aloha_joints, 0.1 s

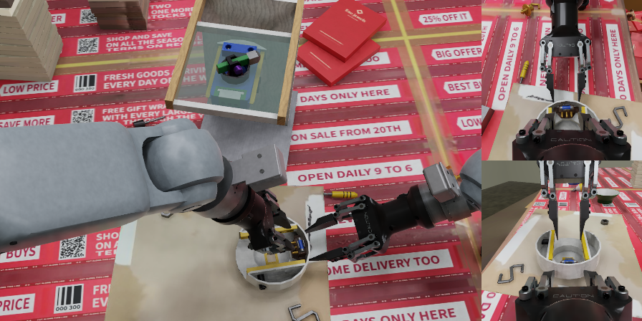R joints 3 27 -54 85 51 9 -62, 433 -126 36, -4 87 -50, 100 4 0, 47. L joints -61 -70 103 -101 -91 22 21, 431 -84 83, 2 -49 -87, -100 -2 -1, 36. Camera 126 24 840, 51 -6 -86, -11 -99 0
[-1.062, -1.226, 1.798, -1.767, -1.589, 0.391, 0.371, 0.35, 0.057, 0.473, -0.950, 1.488, 0.886, 0.157, -1.085, 0.46]

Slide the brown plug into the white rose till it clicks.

[-1.062, -1.225, 1.799, -1.766, -1.580, 0.388, 0.380, 0.75, 0.063, 0.456, -0.946, 1.491, 0.888, 0.149, -1.095, 0.28]
